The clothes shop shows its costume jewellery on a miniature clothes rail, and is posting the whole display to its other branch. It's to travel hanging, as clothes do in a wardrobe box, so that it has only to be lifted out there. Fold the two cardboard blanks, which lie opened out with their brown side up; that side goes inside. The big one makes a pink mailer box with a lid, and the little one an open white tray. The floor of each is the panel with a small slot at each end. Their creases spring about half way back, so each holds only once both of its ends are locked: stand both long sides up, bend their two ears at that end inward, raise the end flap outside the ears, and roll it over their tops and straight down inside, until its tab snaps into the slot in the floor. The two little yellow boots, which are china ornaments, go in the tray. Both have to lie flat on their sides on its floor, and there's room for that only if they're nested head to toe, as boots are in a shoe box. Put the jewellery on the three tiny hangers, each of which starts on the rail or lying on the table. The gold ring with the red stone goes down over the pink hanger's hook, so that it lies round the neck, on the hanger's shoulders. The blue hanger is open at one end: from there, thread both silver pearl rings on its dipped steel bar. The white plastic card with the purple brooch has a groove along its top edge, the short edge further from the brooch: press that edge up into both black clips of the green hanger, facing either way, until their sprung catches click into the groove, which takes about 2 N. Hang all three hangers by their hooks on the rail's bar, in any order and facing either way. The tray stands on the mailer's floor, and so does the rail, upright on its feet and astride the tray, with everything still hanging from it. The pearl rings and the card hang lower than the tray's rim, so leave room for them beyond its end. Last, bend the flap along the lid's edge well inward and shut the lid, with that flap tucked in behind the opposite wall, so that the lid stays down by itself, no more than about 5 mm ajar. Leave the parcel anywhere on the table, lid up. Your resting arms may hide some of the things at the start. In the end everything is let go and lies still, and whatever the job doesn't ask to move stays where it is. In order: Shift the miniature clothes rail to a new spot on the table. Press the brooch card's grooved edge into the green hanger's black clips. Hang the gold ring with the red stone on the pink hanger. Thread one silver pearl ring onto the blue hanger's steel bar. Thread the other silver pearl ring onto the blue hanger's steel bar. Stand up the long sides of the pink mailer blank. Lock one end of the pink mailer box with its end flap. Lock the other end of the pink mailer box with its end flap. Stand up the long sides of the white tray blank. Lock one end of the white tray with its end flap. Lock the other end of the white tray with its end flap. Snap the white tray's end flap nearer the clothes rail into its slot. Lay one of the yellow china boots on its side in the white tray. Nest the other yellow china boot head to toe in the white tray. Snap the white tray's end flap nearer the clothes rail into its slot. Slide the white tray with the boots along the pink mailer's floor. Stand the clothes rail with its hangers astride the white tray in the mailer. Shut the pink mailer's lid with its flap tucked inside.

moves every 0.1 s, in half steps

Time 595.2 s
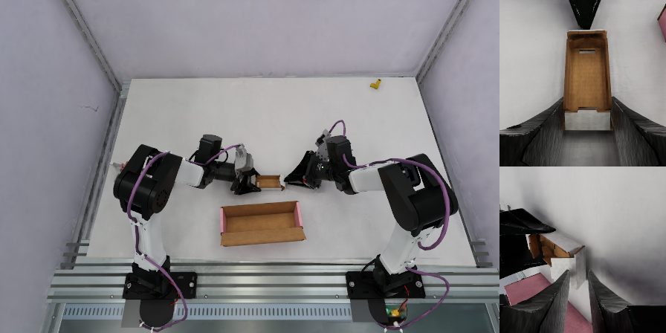C560 R521733371426555539559581496018 L502735368595530499498500400045

R483500497
R486500496
R490500497 L502502497
R495500497
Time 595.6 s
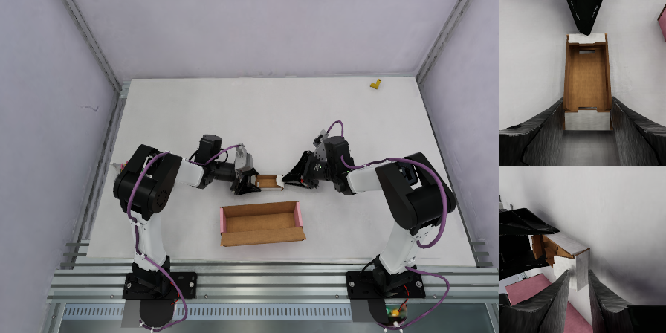C560 R519733371425554539558582498018 L502735368595530499498500400045

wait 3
L504502498
R497498498499500497500 L504502498
R492498498498500496500
R489496498499500495500
